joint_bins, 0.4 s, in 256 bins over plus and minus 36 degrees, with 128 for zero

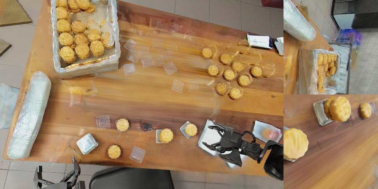R joints 32 -132 59 -119 -77 -56 9, 283 -414 103, 55 47 -69, 65 -76 0, 78. L joints 5 8 10 -156 20 78 -1, 463 227 232, 96 -15 -25, -15 -99 2, 105. Camera 481 37 948, 12 -25 -96, -37 -91 19

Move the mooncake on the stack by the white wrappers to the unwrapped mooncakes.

132 133 117 131 129 135 124 193 128 128 128 128 128 128 128 255
